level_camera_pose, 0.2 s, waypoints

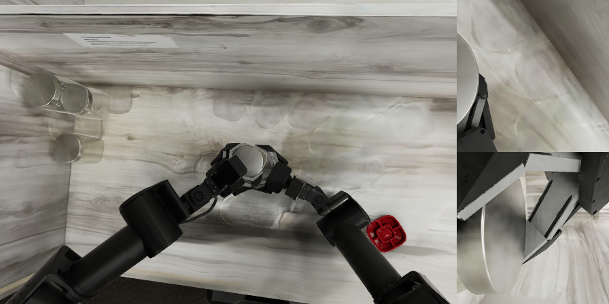R -61 789 -7, -88 8 47, 47 -1 88, 87. L -51 737 -5, 56 70 44, 61 2 -79, 85. Camera 842, -14 99 2, 99 14 0
R485697248412508547547499588087 L487684249556570544561502421085

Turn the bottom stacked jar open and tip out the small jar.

R485697248418508557557499582046 L487685248548570552573501432044
